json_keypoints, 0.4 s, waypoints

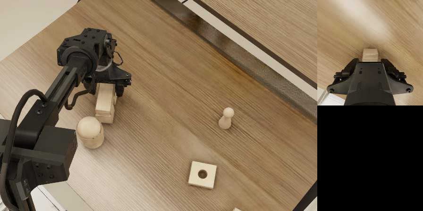R 292 187 46, 0 0 -100, 60 -80 0, 41. Camera 85 -139 748, 32 29 -90, 67 -74 0
{"arm": {"points": [292.3, 186.6, 166.0, 273.9, 210.9, 46.0, 310.6, 162.4, 45.9]}}

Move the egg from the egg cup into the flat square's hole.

{"arm": {"points": [293.1, 186.4, 189.9, 274.1, 211.4, 69.9, 311.7, 161.6, 69.8]}}
